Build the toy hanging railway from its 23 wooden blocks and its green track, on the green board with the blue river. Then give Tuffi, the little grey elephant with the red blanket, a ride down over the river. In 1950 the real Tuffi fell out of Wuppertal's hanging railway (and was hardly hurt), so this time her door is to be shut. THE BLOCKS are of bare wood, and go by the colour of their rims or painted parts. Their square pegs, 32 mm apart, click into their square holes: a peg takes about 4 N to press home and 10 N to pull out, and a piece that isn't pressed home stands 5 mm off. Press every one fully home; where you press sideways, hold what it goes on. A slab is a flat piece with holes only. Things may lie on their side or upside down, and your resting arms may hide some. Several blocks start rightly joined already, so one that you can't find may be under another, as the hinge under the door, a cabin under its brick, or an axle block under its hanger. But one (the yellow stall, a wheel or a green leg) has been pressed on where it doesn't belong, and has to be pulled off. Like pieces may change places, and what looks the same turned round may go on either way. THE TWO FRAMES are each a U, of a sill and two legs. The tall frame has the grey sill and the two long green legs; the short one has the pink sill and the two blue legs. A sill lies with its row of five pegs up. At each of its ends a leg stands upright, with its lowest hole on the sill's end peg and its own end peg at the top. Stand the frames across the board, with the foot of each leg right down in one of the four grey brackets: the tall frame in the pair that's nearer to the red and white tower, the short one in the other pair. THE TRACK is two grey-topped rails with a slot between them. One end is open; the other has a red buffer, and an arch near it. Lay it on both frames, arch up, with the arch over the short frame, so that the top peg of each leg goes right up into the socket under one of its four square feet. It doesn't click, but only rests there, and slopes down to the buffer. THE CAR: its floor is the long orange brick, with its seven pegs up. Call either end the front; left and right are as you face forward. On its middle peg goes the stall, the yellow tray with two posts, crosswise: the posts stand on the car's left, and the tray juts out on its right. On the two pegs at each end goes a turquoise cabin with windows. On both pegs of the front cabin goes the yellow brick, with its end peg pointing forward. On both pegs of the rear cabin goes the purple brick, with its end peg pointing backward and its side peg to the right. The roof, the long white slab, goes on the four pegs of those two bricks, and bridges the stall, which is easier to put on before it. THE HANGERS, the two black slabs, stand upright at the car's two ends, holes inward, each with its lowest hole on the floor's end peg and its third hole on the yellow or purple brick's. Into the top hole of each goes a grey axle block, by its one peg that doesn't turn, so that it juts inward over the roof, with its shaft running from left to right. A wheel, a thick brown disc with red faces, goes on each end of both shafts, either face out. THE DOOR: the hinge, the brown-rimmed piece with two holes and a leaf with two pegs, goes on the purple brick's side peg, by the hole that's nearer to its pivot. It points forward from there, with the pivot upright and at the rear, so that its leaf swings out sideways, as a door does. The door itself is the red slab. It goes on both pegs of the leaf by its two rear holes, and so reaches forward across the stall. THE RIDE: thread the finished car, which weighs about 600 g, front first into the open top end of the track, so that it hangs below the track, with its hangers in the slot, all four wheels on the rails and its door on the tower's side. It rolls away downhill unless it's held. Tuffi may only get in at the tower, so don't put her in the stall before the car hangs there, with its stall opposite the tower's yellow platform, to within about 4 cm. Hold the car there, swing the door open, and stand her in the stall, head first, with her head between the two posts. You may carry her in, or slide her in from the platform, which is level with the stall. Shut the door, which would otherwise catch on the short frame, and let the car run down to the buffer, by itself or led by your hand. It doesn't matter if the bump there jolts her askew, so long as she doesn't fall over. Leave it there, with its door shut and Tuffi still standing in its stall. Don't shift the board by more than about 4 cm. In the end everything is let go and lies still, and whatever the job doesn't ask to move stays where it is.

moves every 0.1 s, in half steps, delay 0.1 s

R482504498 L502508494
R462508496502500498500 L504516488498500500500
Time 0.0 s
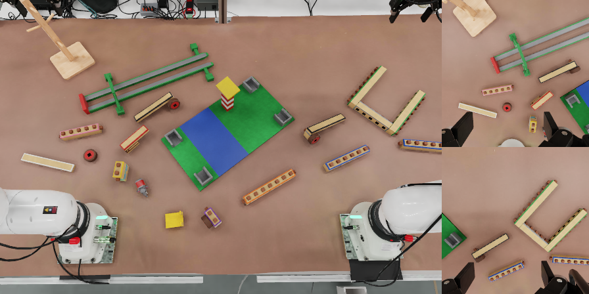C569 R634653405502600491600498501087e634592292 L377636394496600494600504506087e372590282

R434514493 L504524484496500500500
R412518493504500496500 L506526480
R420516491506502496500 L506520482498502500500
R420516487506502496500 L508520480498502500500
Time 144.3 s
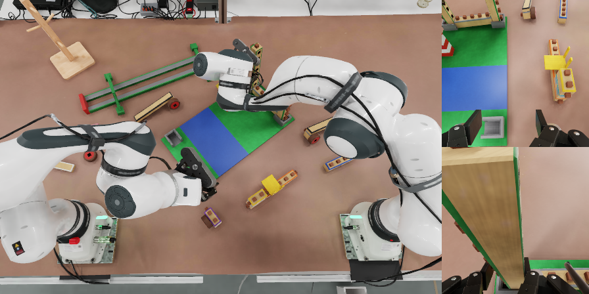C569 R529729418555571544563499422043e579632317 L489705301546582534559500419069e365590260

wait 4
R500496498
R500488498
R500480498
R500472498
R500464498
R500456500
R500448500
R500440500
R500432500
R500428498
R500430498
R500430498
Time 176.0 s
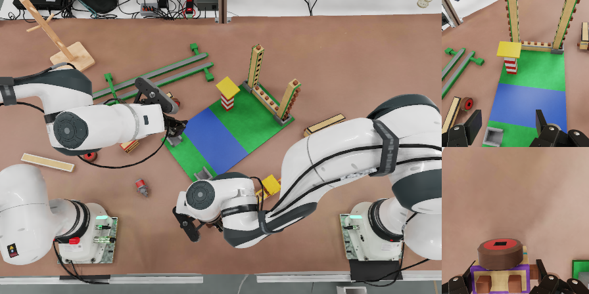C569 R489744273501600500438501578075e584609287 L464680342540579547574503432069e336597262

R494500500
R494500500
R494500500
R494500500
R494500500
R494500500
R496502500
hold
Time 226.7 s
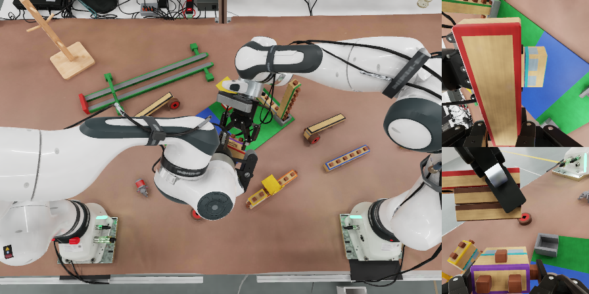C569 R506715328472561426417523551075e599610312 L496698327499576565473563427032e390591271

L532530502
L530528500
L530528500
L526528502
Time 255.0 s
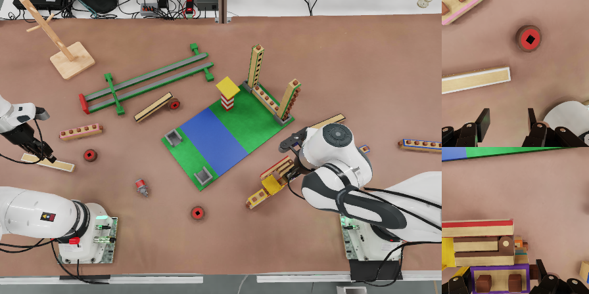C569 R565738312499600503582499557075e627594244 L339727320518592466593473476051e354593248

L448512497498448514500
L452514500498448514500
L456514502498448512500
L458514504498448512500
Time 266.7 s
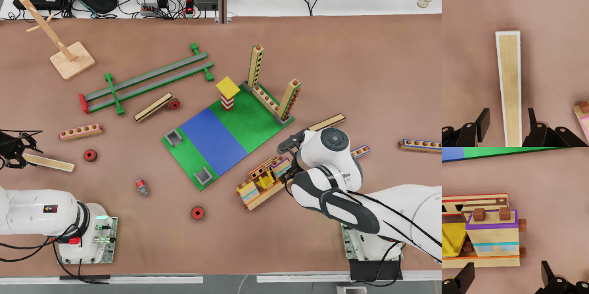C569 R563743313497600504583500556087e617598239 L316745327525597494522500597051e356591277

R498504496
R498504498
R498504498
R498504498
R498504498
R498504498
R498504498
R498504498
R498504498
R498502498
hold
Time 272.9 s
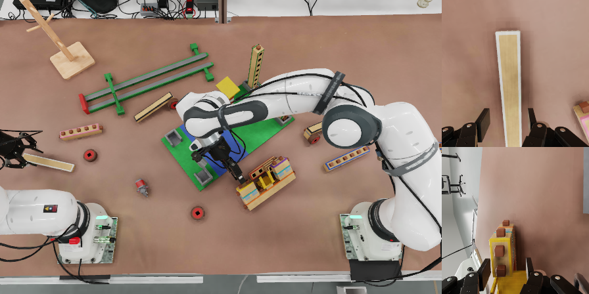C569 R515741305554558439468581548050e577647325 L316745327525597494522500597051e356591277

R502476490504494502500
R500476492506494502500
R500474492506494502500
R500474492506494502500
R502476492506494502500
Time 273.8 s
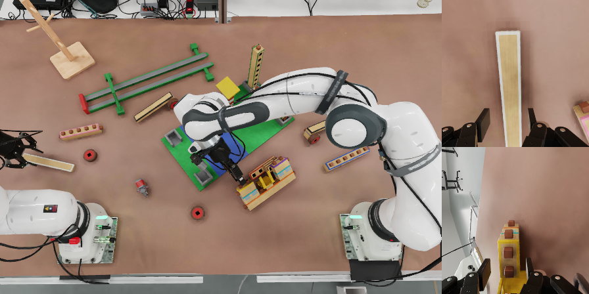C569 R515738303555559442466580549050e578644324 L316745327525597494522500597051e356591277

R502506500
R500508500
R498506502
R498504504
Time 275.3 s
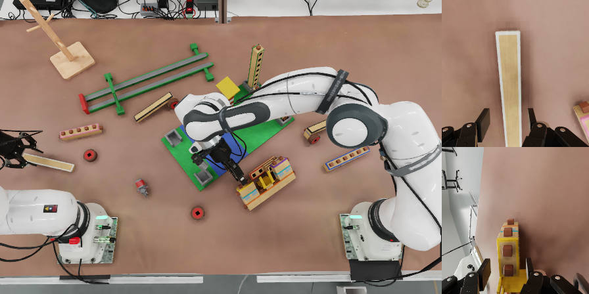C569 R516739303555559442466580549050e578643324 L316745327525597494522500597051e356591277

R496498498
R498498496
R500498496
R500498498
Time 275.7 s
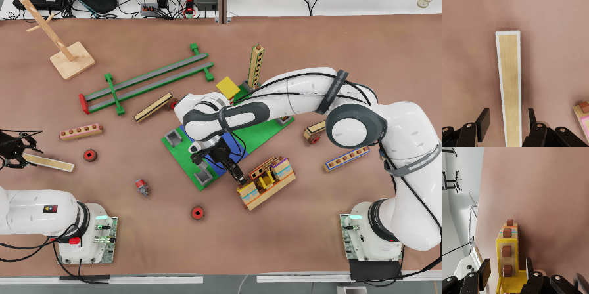C569 R516739303555560441465580549050e578644324 L316745327525597494522500597051e356591277

R502498498
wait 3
R504502496 L502504500
R508506492 L504510498
R510510486 L506516498
R512512482502500498500 L508522498
R516516480 L510528498
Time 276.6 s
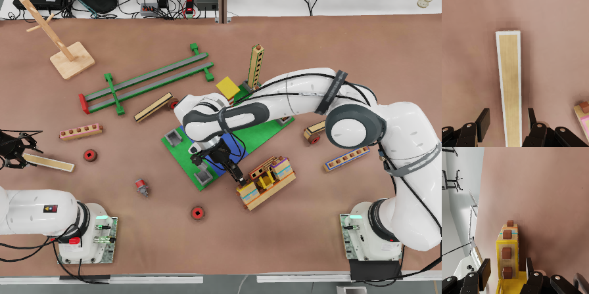C569 R516739303555559441466580549050e578644324 L316745327525597494522501597051e356591277

R516518478 L510534500
R518520478 L508538500
R520520478 L506540498
R522518480 L504540496
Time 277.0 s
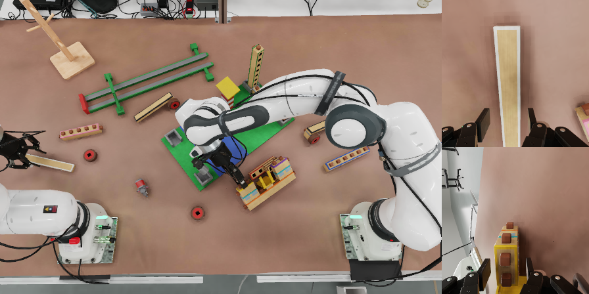C569 R517741300556558441466581548050e577644324 L318748327526596494521501598051e356592281

R524516482 L504538494
R524512484 L502534494
R524508488 L502530496
R524504490 L502526496
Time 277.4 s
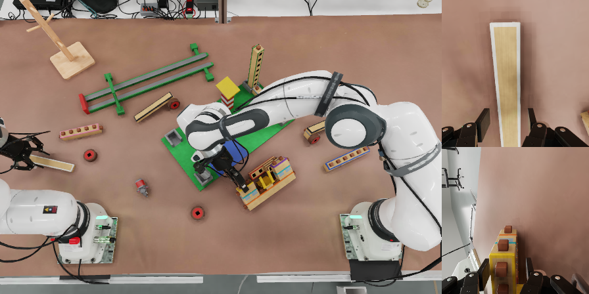C569 R518744298557558441466581547050e578644324 L319752327526596493521501598051e357593287

R522502494 L502524498
R522500494 L500520498
R520498496 L498518496
R518496496504502502493 L498516496504502502492
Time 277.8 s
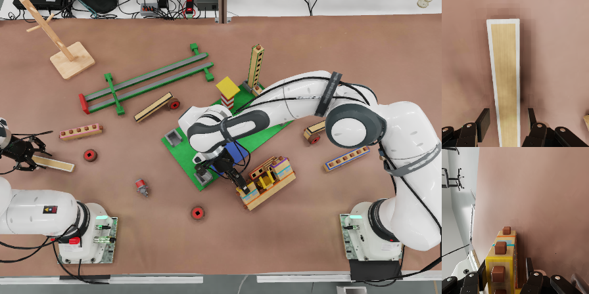C569 R519746296557558441466581547050e578644324 L320754327526596493521501598051e357593290

R518492498506502502493 L496512498504502502492
R516492498506502502494 L496510498504502502493
R516492500506502502500 L496510498
R516494500506502502500 L496510498
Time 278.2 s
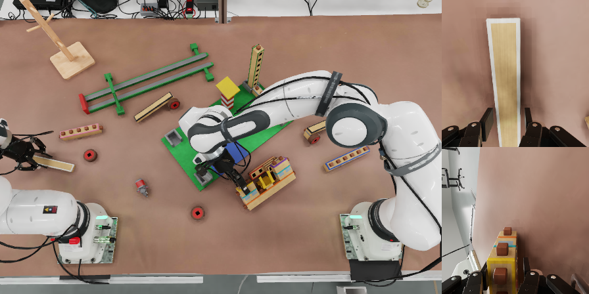C569 R519746296556558441466581547043e578643324 L320754327526596493521501598043e357594291

R516494500 L498510496
R518494496 L500508494
R518498492 L502504496
R512502490
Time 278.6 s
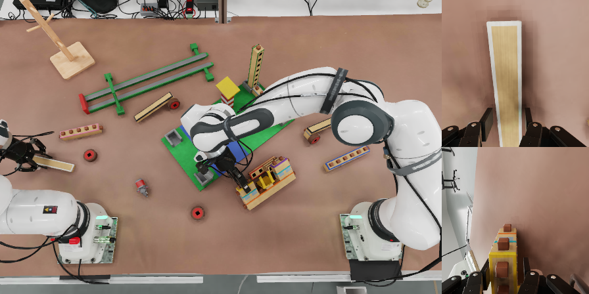C569 R520745297555561442465579550043e580640324 L319756327525597494522500598043e357594292

R506504490
R498504492498500498493 L500498502500500500493
R494502496498502498493 L500498502500500500493
R492500498498502498493 L500498502500500500493
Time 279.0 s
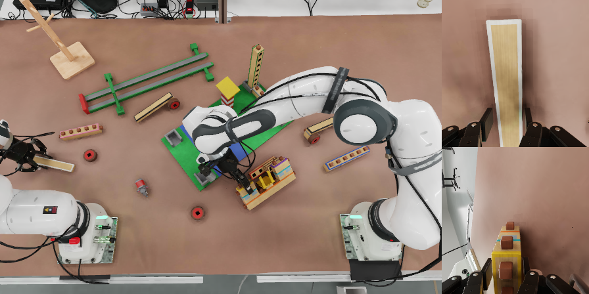C569 R522745296556560443465580549040e581639324 L319756327525597494522500597040e357594292

R492502500
R492502500
R492502500
R494502500
R494502500
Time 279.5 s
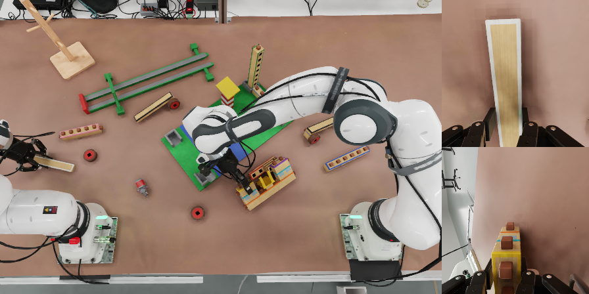C569 R522745296555560442466580550036e581639324 L319756327525597494522500597036e357594292

R496502502
hold
R500502500500498498492 L500498502500500500492
R502500500500498500492 L500498502500500500492
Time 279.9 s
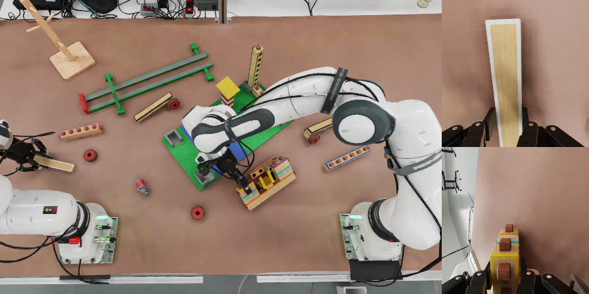C569 R521745296555559441466580549035e580640324 L319756327525597494522500597036e357594292

R502500502502498500493 L498498500500500500492
R504500502 L498498500
R504500502
R504500502
R504500502
R504500502
R504500502
R504500502
R504500502502498500468 L498498500500500500468
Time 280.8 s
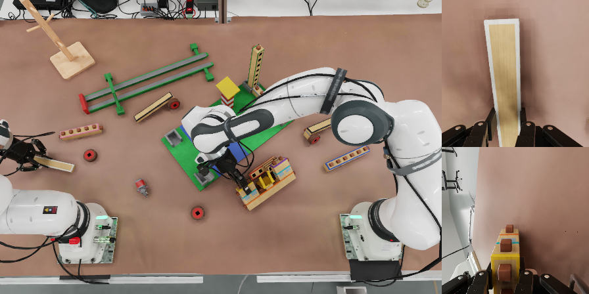C569 R521745296555559441466580549032e580641324 L319756327525597494522500597031e357594292

R504500502
R504500502
R504500502
R504500502
R504500504
R504500504
R504500504
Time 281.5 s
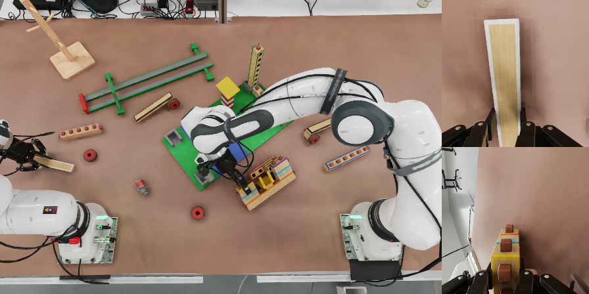C569 R521745296556559442466580549032e580640324 L319756327525597494522500597031e357594292

R504500504
R504500504 L504496500
R504500504 L504494500
R504500504 L504486500
R504500502 L504480500
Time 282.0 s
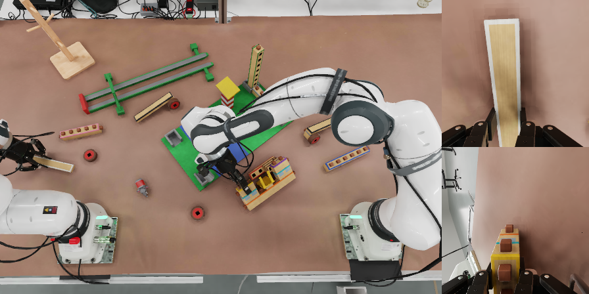C569 R521745296556560442466580549032e580640324 L319756327525597494523501597031e357594292

R504500502 L506474502
L510470504
L514468504
L516474504
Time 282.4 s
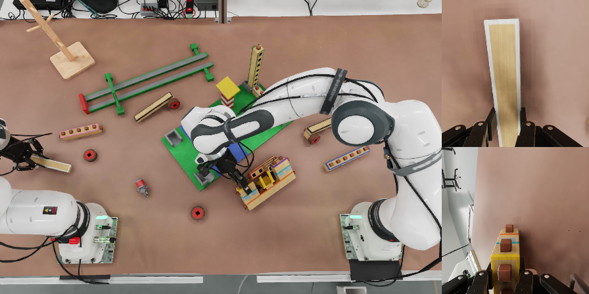C569 R521745296556560442466580549032e580640324 L317753326523597492523502597031e357593289

L516476502
L518476500
L518482498
L518486498
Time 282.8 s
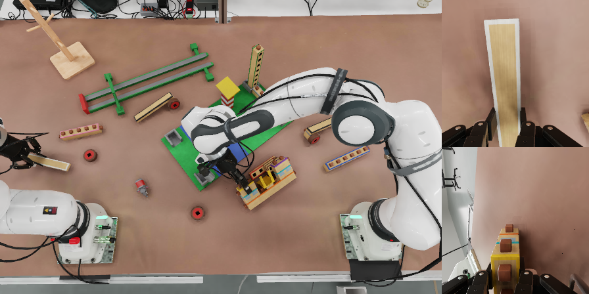C569 R522745296556560443466580550032e580640324 L317750327524597493523501597031e356592284

L518492498
L516494496
L516496496
L516496496
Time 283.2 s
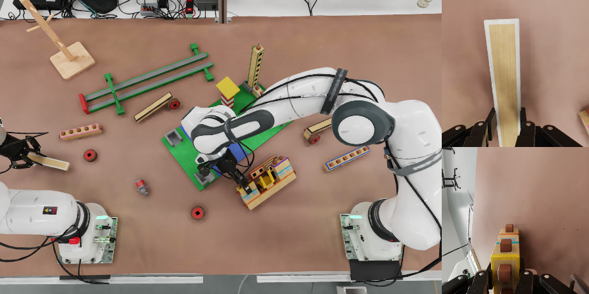C569 R522745296556560443466580550032e580640324 L317750327524597493523501597031e356592283

L514496498
L510496500
L506496500
hold
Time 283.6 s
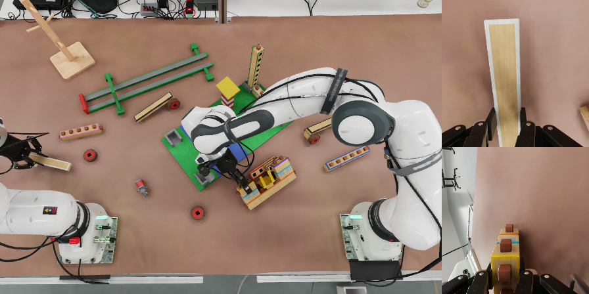C569 R522745296556560443466580550032e580640324 L319749327525597494523500597031e356592281

hold
hold
L496502498
L496502498
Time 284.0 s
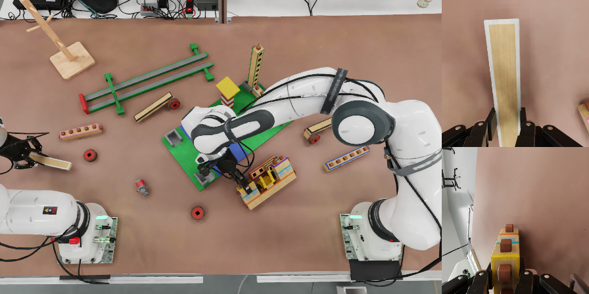C569 R522745296556560443466580550032e580639324 L320749327525597494522500598031e356591280

L496502498
L496502498
L496502498
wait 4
R498498498502500504490
R498496498506500506490
R500494494512500510490
R502492492518500512490
R504490488526500516490
R506488486530500518490
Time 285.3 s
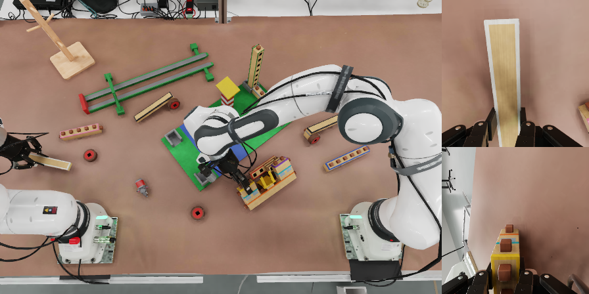C569 R522745296553564444463577553032e583635323 L320749327525597494522500598031e356591280

R508488484534498520490
R510488484536498520490
R510488484538498520490
R512488484538498520490
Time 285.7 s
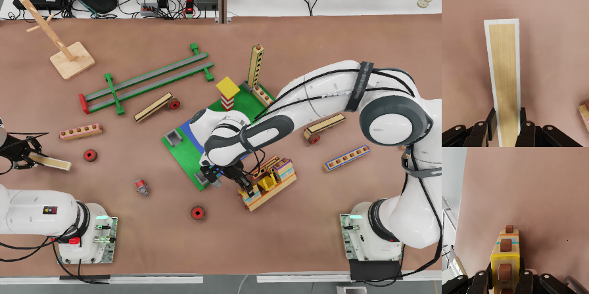C569 R523743294546575453456565562032e588623319 L320749327525597494522500598031e356591280

R512490484538498520490
R512490484538498520490
R512492484538500520490
R512492484538500520490
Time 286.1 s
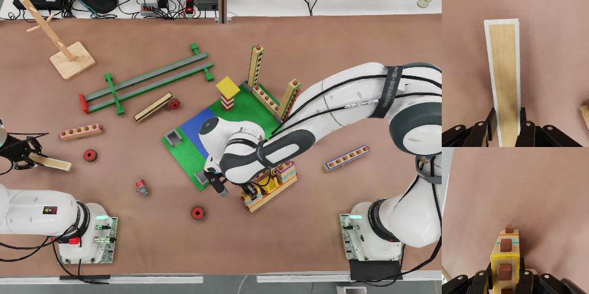C569 R525742291537586465450550571032e594611310 L319749326525597494522500598031e356591280

R512494484538500520490
R512494484538498520490
R512496484536498520490
R512498484536498520490
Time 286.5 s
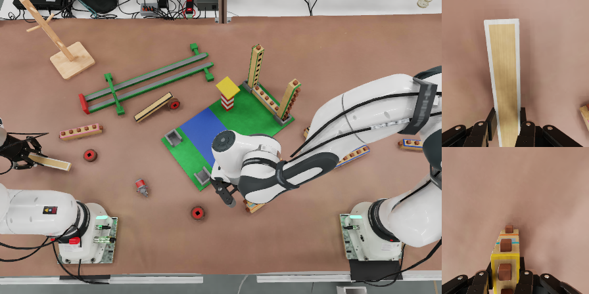C569 R527741289527594479446533577032e600602300 L319749327525597494522500597031e356591281

R508498490528500514490
R508498490526500512490
R506500492526500512490
R506500492524500510490
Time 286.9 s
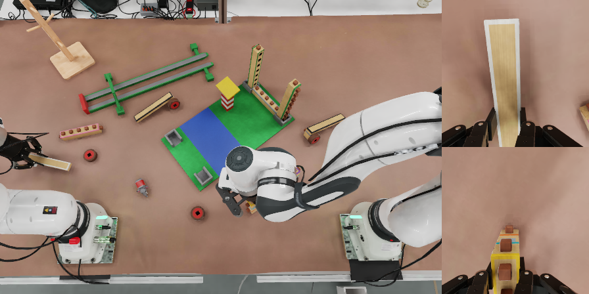C569 R528741287518598491444518581032e605597290 L319749327525597494523500597031e356591281

R506500492524500510490
R504500494522500510490
R504500494520500508490
R502500496516500506490
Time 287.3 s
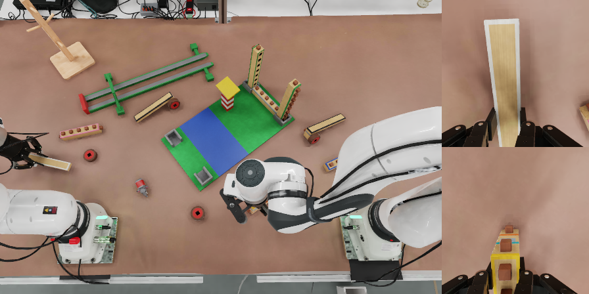C569 R529741285513599500443507582032e608595284 L319749327525597494523500597031e356591281

R502500498514500504490
R500500500510500502490
R500500500508500500490
R498498502506500500490
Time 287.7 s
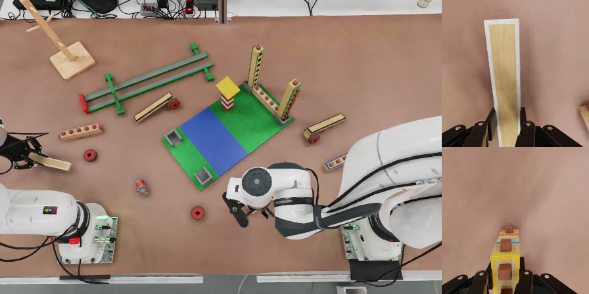C569 R530741284510599504443502582032e609594281 L319749327525597494523500597031e356591281

R498498502506500500490
R498498502506500500490
R498500502508500500490
R500500502508500500490
R500500500508500500490
R500500500508500500490
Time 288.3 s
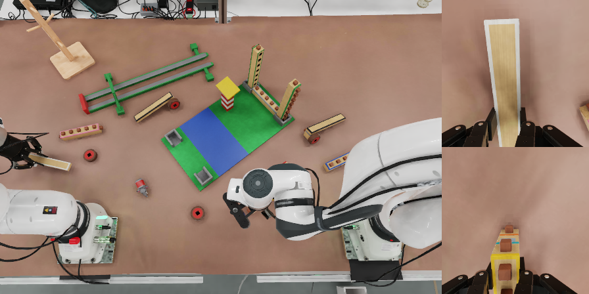C569 R530742284509599505443501582032e609594280 L319749327525597494523500597031e356591281

R498500500508500500490
R498500502506500500490
R498500502506500500490
hold
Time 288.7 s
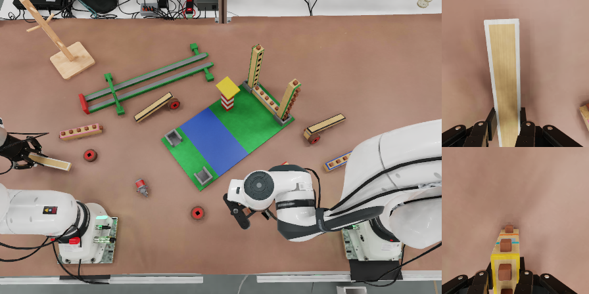C569 R530742284509599506443500582032e609594280 L319749327525597494523500597031e356591281

hold
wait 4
R498498502506500500514
hold
hold
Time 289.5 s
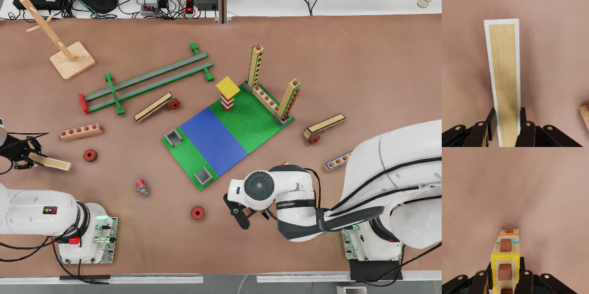C569 R530742284509599506443500582035e609594280 L319749327525597494523500597031e356591281

R494496502506498500496
R478488502504498502489
R474486498502498504490
R476486496
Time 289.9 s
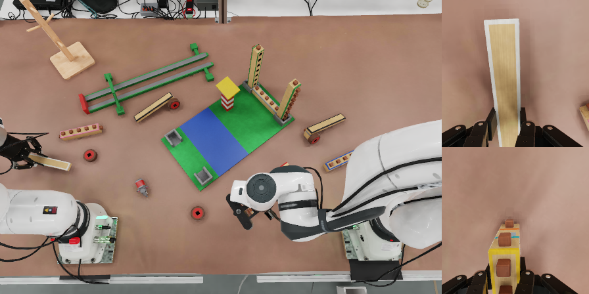C569 R532743285510599508443499582034e609594280 L319749327525597494523500597031e356591281

R482490496
R488492498
R496496500
hold
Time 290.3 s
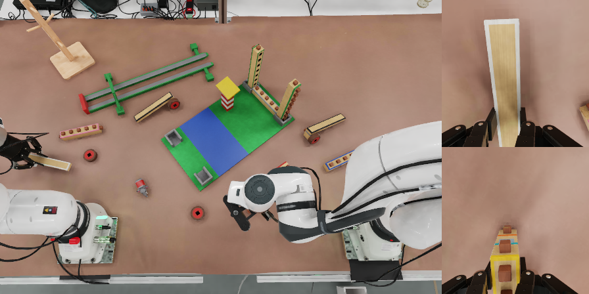C569 R529741284508599509442498582035e609594280 L319749327525597494523500597031e356591281

R504500502
R506500502
R504500500500500498507
R504500500500500498507
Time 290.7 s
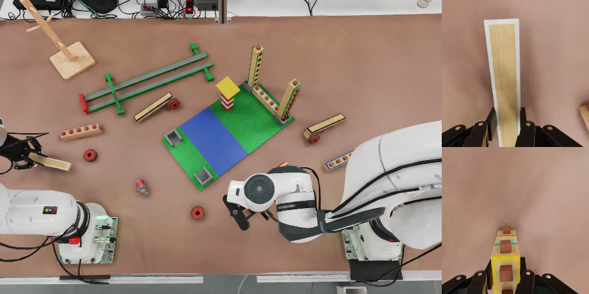C569 R529741284508599509442498582035e609594280 L319749327525597494522500597031e356591281

R504500500500500498517
R502500500500500498511
R500500500500500500510
hold
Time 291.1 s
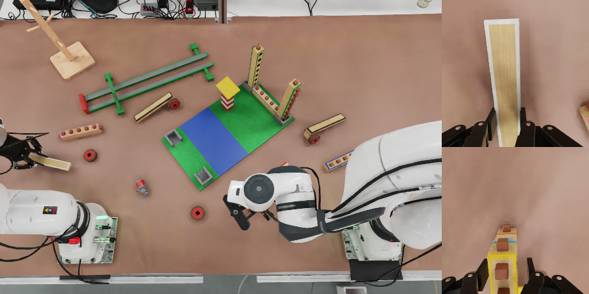C569 R530741285509599509442498582052e609594279 L319749327525597494522500597031e356591280

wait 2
R498482496 L504482504502502500490
R496462496 L508464506502504502490
R498434494 L522452520504514504490
R502408496498500502500 L534442534508522506490
R504416500 L536446536510520504490
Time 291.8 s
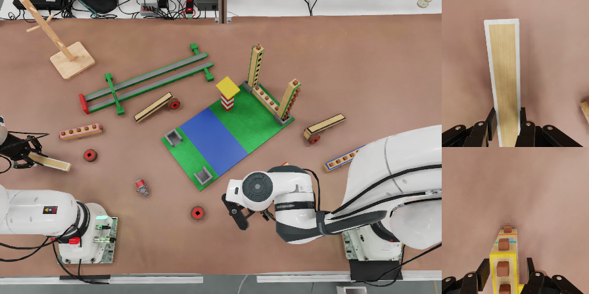C569 R529737284509599507444500583052e612593276 L320747327524597491527502596031e356591278

R532432518496500508500 L544448538510524504490
R558452531488502514500 L550454537510528506490
R578468541482504516500 L554458535510530508490
R591480561480508520500 L560458539510532508490
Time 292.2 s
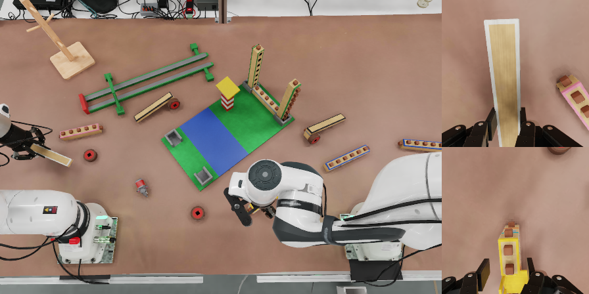C569 R531727284506600501445503583052e621591264 L325741333521597492540499592031e358590271

R593488567478510522500 L564458539510534508490
R585494561478508522500 L560462537508534508490
R581498561476510522500 L562464535508536508490
R577502559472510522500 L562466533508536508490
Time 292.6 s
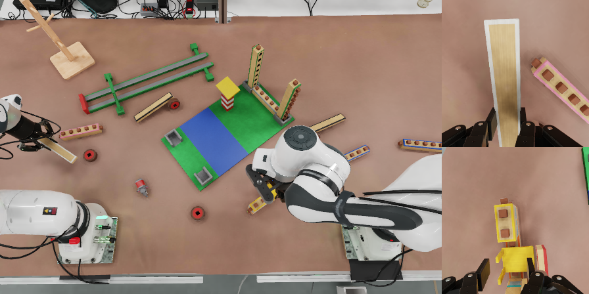C569 R542725294496599489448508585052e630591257 L333737340517598492555497583031e359590266

R569502553474510522500 L558470527508534508490
R567502555472510522500 L558472525508538506490
R567502559470510522500 L560472523508540506490
R561502555472510520500 L554474519508538506490
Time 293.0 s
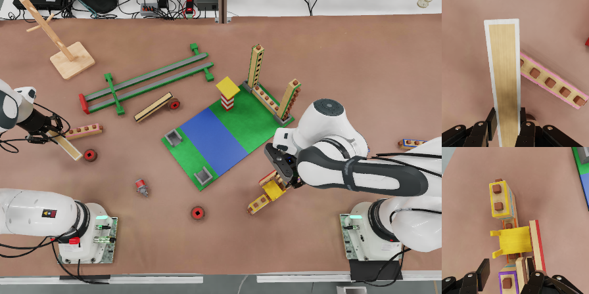C569 R552725303486596475452515586052e634590259 L341734345513599492568497573031e360590265

R561502561470512522500 L558474519508540506490
R559506565468512522500 L560474519508544506490
R549512557470512520500 L554476515508540504490
R545518564466512520500 L556478517508542504490
